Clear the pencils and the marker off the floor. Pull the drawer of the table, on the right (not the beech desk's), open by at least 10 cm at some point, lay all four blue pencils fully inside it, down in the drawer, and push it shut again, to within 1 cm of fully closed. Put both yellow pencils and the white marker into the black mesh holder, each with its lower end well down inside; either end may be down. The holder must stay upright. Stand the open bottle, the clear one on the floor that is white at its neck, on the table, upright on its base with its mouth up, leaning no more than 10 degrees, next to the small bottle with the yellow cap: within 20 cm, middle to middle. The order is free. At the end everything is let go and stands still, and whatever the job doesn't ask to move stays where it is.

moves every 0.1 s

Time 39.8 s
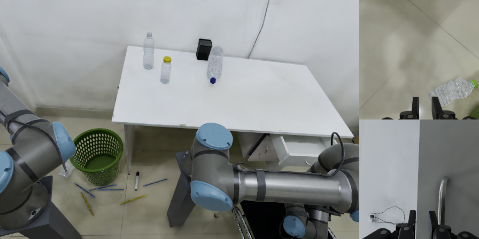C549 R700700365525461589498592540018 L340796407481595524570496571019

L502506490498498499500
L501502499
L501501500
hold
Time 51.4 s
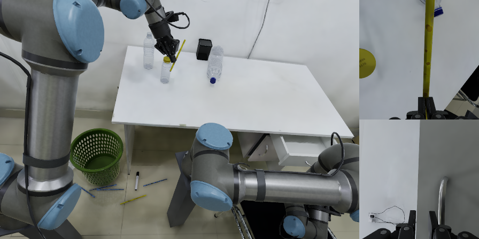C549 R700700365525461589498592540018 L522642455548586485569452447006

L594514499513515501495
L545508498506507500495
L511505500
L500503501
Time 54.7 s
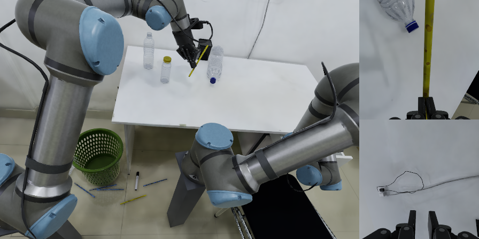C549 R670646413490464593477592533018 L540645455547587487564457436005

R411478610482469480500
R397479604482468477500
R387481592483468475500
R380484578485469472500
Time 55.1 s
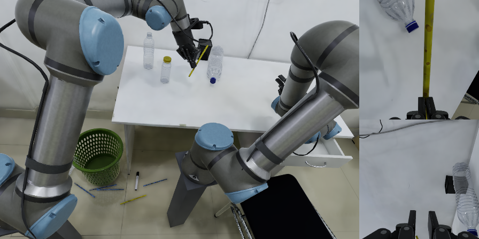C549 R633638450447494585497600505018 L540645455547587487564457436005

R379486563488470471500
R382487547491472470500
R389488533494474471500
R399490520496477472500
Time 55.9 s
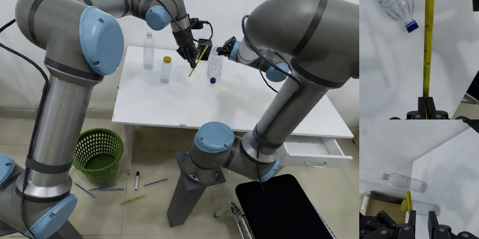C549 R564630469425549545559580509018 L540645455547587487564457436005

R464494497502492488500
R479497498502495493500
R491499499501498497500
hold
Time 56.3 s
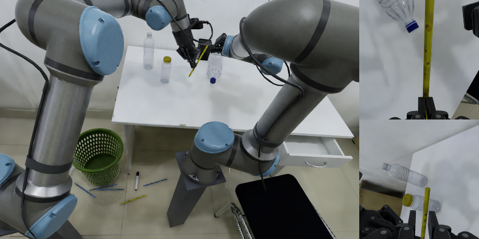C549 R556628468427555542565575515018 L540645455547587487564457436005

hold
hold
hold
R498504502
R496507504
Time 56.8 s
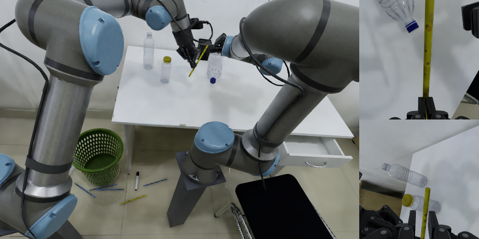C549 R556629468427555542565575515018 L540645455547587487564457436005

R493510505
R493511505
R492511506
R492510506
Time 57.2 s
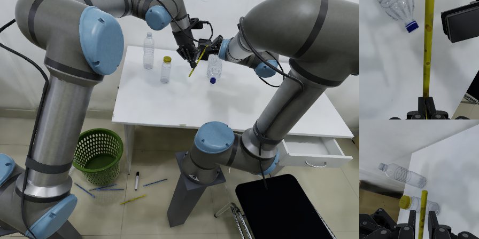C549 R554632470428555542565575515018 L540645455547587487564457436005

R491509506
R491509505
R492507505
R494506504
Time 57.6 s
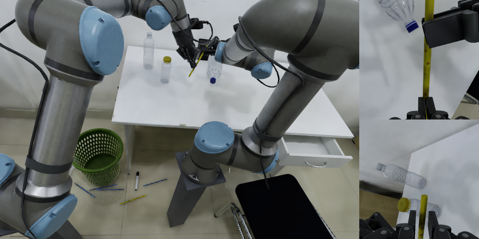C549 R550635472427555542565575515018 L540645455547587487564457436005

R497503502499500500482
R499502501499500500482
R500501500499500500483
R500500501500500500493
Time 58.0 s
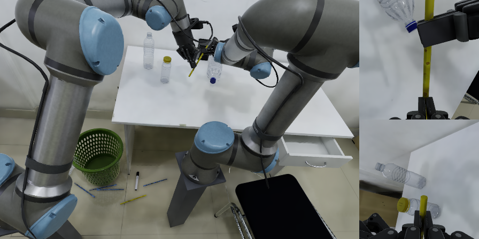C549 R550636473427555541565575514007 L540645455547587487564457436005

R500500501500500500493 L500500501500500500514
R500500501500500500493 L501499501500500500514
L501499500500500500514
L500499500
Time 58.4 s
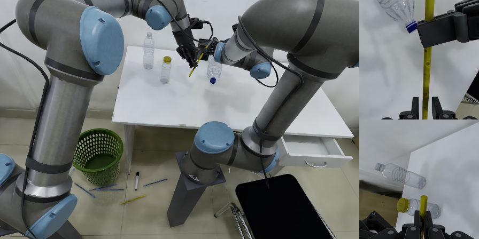C549 R550636473427555541565575514007 L540645455547587487564457437019

R500498500 L498495500
R500497500 L497490500
R500497500 L497490500
R500495500 L497486501
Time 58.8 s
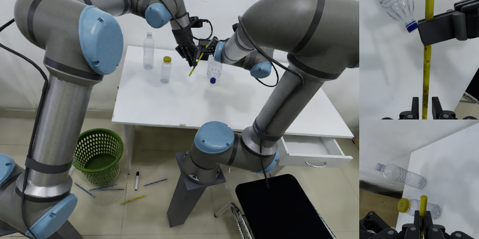C549 R550635473427555541565575514007 L539643455547587487564456437019

R500492499 L497484501
R500491499 L497482502
R500490500 L498482501
R500489500 L498482501
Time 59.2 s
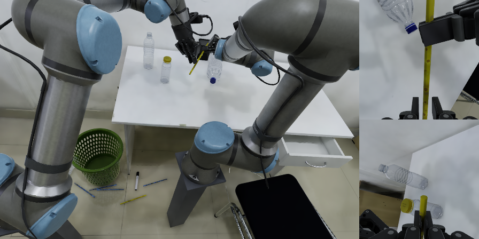C549 R550632473427555541565575514007 L538639455547587487564456437019

R500489500 L498482501
R500489500 L498482501
R500489500 L498481501
R500489500 L498482500
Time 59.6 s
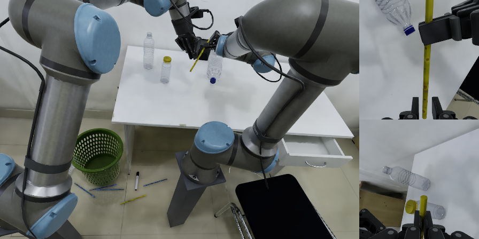C549 R550628473427555541565575514007 L537633456547587487564456437019

R500494499 L499488500
R500498500 L500494500
L500496500
L500496500
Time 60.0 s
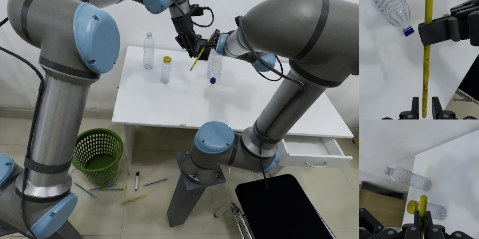C549 R550627473427555541565575514007 L537632456547587487564457437019

L500497500
L500497500
L500498500
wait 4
R502499509503500498493
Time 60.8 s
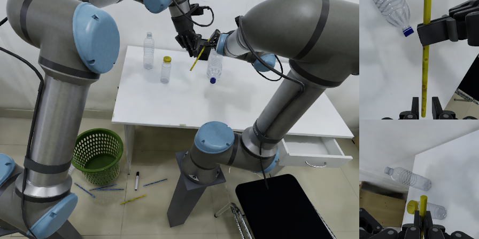C549 R550627473428555542565575514007 L537631456547587487564457437019

R506495534510499494493
R512491569520497488493
R517488601529496483493
R519489619536496480493
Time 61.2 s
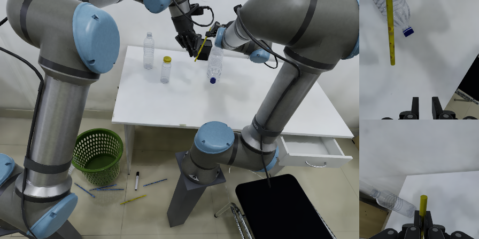C549 R555624499435553554575557534007 L537631456547587487564457436019

R517490626538497479493
R514494619537498479493
R511496604533499481494
R508499579527500485493
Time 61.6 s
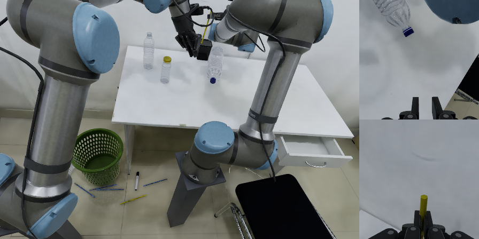C549 R560622540445540574583517553007 L537631456547587487564457436019

R504499550518501490494
R501500522508501496494
R500500506
hold
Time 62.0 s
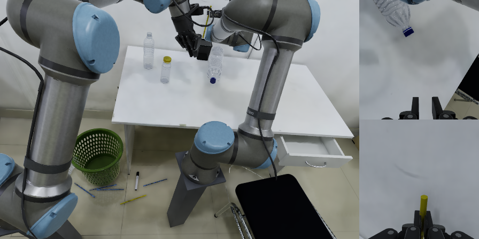C549 R561622549448535578584506554007 L537631456547587487564457437019

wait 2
R501505499
R500510499
R500515498
R500516498
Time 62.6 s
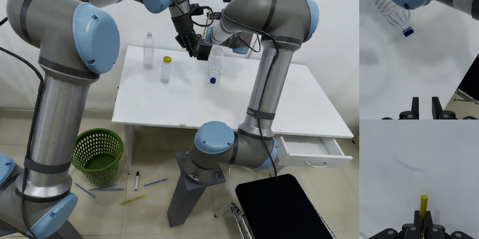C549 R561625548448534578584505554007 L537631456547587487564457437019

R500516498
R500516498
R500516498
R500517498
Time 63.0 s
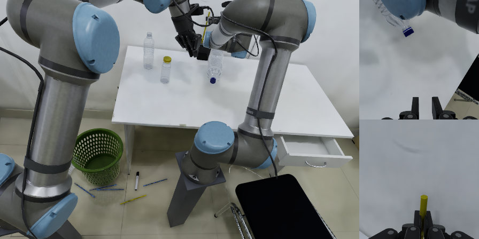C549 R561630548448534578584505554007 L537631456547587487564457437019

R500516498
R500516498
R500516497
R500517498
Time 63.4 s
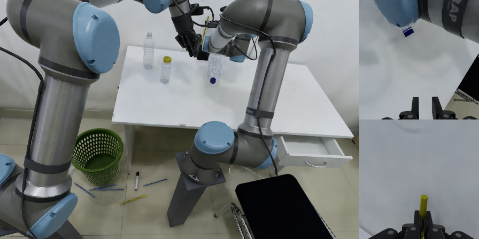C549 R561636547448534578584505554007 L537631456547587487564457437019

R501516498
R501516498
R501516497
R500517497
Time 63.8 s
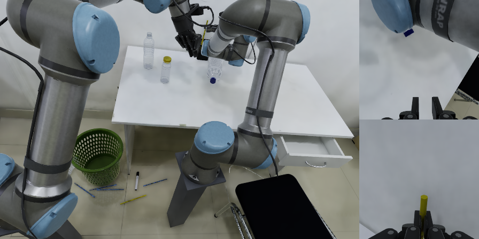C549 R561641547448534578584506554007 L537631456547587487564457437019

R500516498
R500516498
R500514498
R500513498
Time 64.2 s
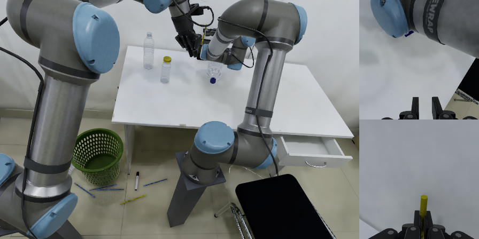C549 R561646546448534578584506554007 L537631456547587487564457437019

R500510498
R500509499
R500505499500500500514
R500503500500500500511
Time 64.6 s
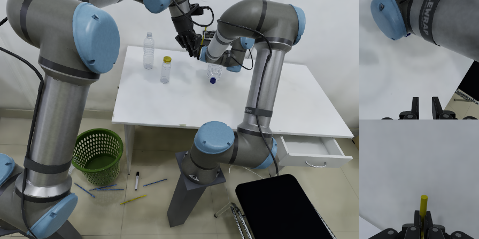C549 R561649546448534578584506554011 L537631456547587487564457437019

R500500499500500500511
hold
hold
hold
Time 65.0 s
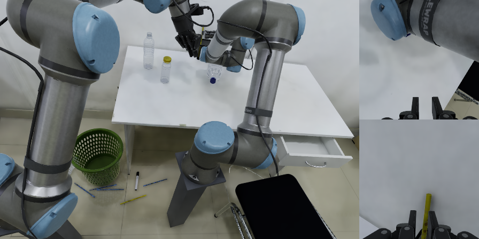C549 R561649546448534578584506554017 L537631456547587487564457437019

R503500496
R506499492
R508498489
R507498489
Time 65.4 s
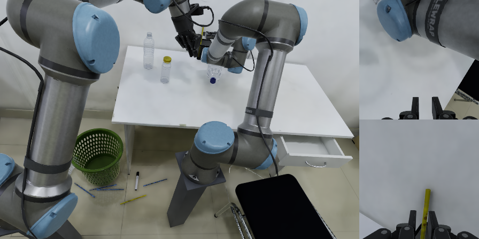C549 R563649543448535578584506554017 L537631456547587487564457437019

R505498492
R505498493
R505498493
R505499492
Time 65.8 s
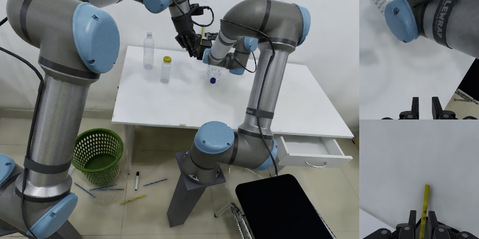C549 R564649540448535578584506553017 L537631456547587487564457437019

R505496492
R506493491
R505489493
R503488495
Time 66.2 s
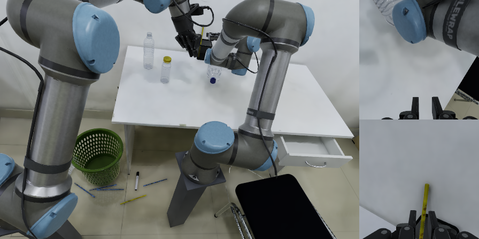C549 R566646538448534578584506554017 L537631456547587487564457437019

R501486497
R502486497
R501491499
R501496500
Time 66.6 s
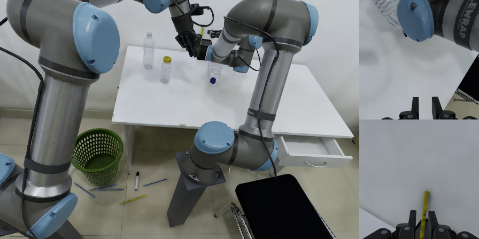C549 R566642537448534578584506554017 L537631456547587487564457437019

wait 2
L500502498
L499510491498500502500
L498521480497500503500
L496533467495501505500
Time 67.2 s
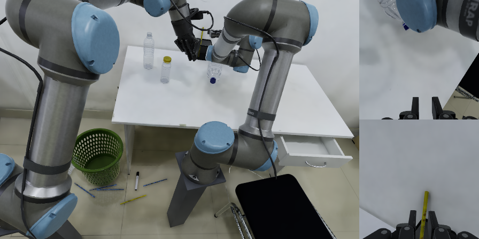C549 R566642537448535578584506554017 L536636451545588485565457438019

L494542455494501506500
L490550444493501507500
L486556433492501508500
L480561423491501509500
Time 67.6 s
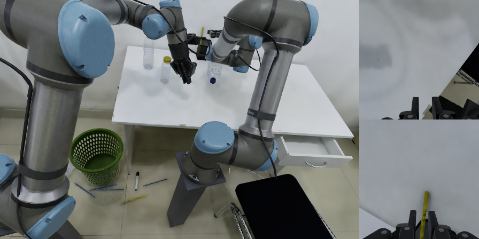C549 R566642537448535578584506554017 L532655430536590476568457441019

L475563413490502510500
L468564405490502511500
L462562398491502512500
L456560394491502513500
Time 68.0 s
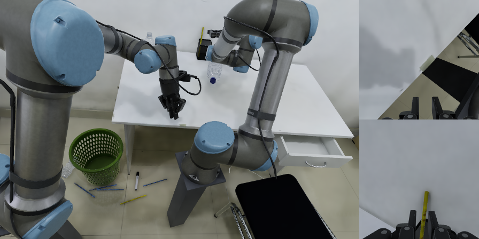C549 R566642537448535578584506554017 L522675401525591466572459444019

L450555391491502512500
L446550391491503512500
L442543393492503512500
L441537398493503512500
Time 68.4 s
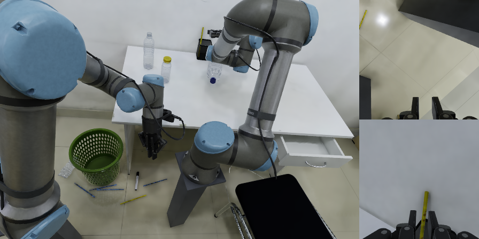C549 R566642537448535578584506554017 L499695357507589454577466446019

L441531405494503511500
L444524415494503510500
L450518427495502508500
L458513441496502507500
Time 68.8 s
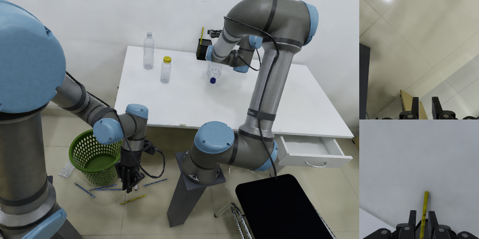C549 R566642537448535578584506554017 L479704327495585448579471446019

L468509455498501505500
L480505473498501503500
L491502488
L498501498
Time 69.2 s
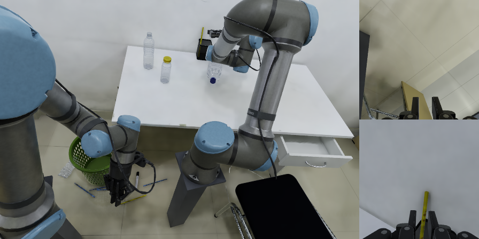C549 R566642537448535578584506554017 L472705317492584446579473445019

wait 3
L501502501501501500500
L503506507502502500500
L507513517503504499500
L511521527504506499500
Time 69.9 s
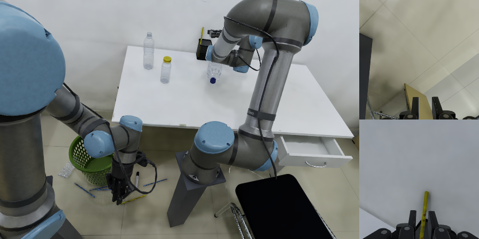C549 R566642537448535578584506554017 L474708321491585449578474442019

L515529535506508498500
L518538541507510498500
L520546546508511497500
L522556549509513497500
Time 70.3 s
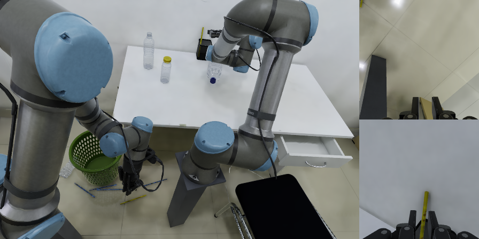C549 R566642537448535578584506554017 L480723336488590458569477431019

L522564551511514497500
L522573551511515497500
L520580548512515498500
L517588544512515498500
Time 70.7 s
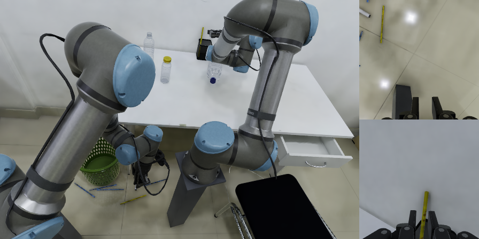C549 R566642537448535578584506554017 L488749354485595474554486417019

L513593538513516498500
L507597532512516498500
L501599524513516499500
L494599517513516500500
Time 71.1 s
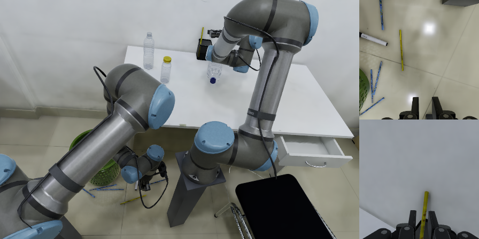C549 R566642537448535578584506554017 L491784365484598493536499407019

L488596508513516501500
L482591500512515501500
L475585492512513501500
L469578486512512501500
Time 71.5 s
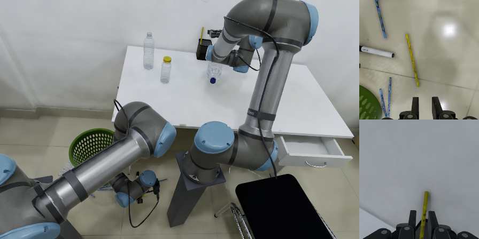C549 R566642537448535578584506554017 L485813366483598509521513403019

L465570482511512501500
L463561478510511502500
L462551477509510502500
L464541476508508502500
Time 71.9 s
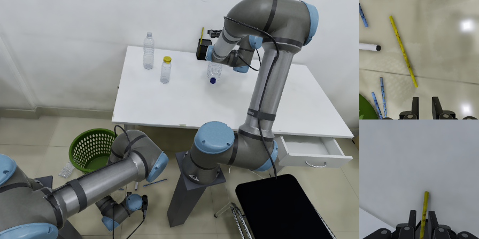C549 R566642537448535578584506554017 L472837359484596524507526404019

L466532478507507501500
L472525481506505501500
L478517486504504501500
L487510491503502501500
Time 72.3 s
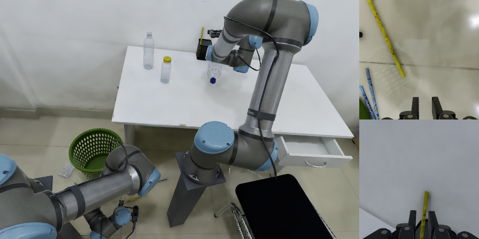C549 R566642537448535578584506554017 L461847351484593533499533406019

L494504496
hold
hold
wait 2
L504505505498497497500
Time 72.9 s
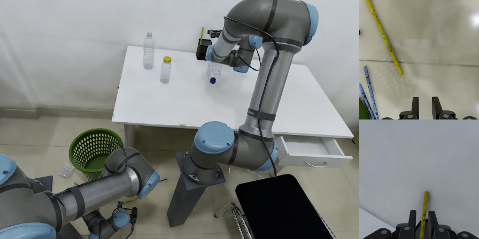C549 R566642537448535578584506554017 L460847351484593534499534406019

L513516520495490490500
L522527541492482481500
L526530559491478475500
L521524563493479475500
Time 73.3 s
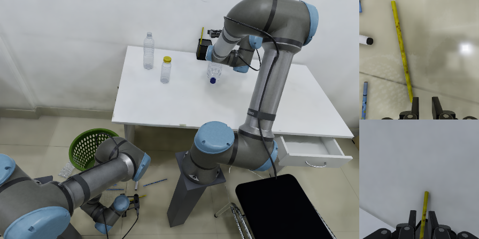C549 R566642537448535578584506554017 L468856366501597524526523406019

L512514549496485482500
L504506524499493492500
L501501506
hold
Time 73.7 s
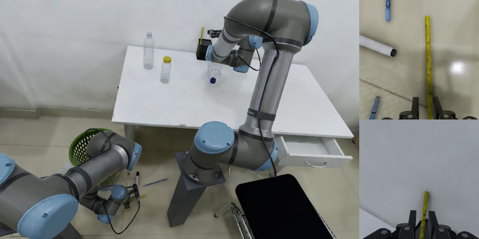C549 R566642537448535578584506554017 L470859375510597522537517409019

hold
hold
L500505499497499499500
L499510499495499498500
L500514499493498496500
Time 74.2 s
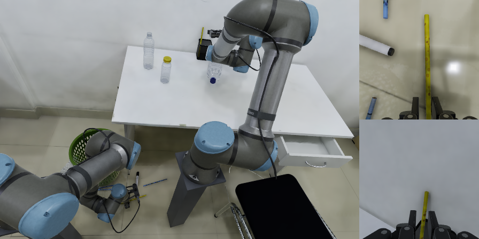C549 R566642537448535578584506554017 L470861375511598519538513408019

L500514499493499497500
L500509499495499498500
L500508500495500498500
L501508499495500497500
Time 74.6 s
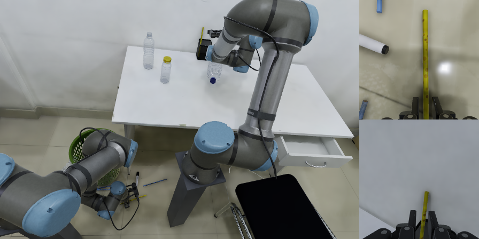C549 R566642537448535578584506554017 L470864375513598513539507408019

L501509499495500497500
L501507500496500499500
L500507500
L500505500
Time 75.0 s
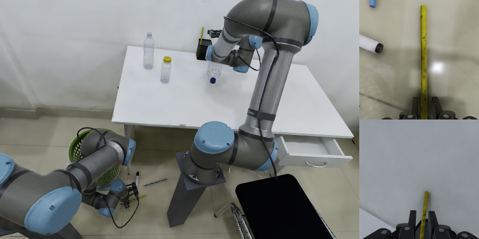C549 R566642537448535578584506554017 L470867375515599507539501408019

L501503502
L500502500499500499482
L501502500499500499482
L500501499500500499483
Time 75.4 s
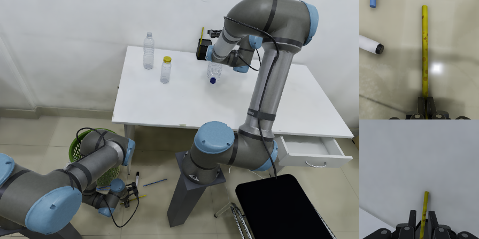C549 R566642537448535578584506554017 L470868375516598507539500408006

L500500500500500500495
L499498499500500500495
L500499502500500500495
L500495500503500501495
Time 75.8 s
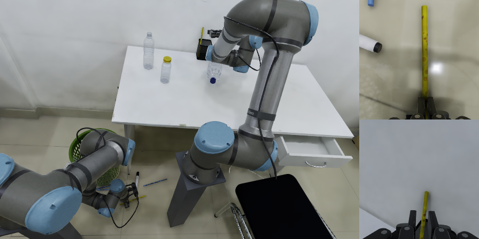C549 R566642537448535578584506554017 L470867374516599507539500408006

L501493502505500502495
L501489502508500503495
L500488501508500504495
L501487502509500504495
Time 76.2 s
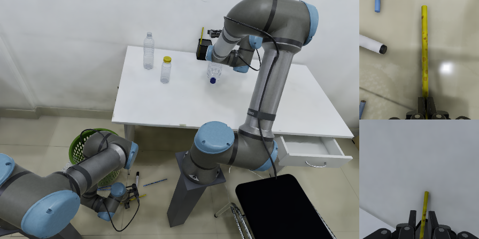C549 R566642537448535578584506554017 L470864374512598515539510408006

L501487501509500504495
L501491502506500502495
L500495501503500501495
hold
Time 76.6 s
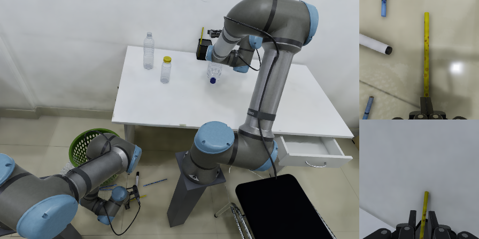C549 R566642537448535578584506554017 L470861374509597522539517409001

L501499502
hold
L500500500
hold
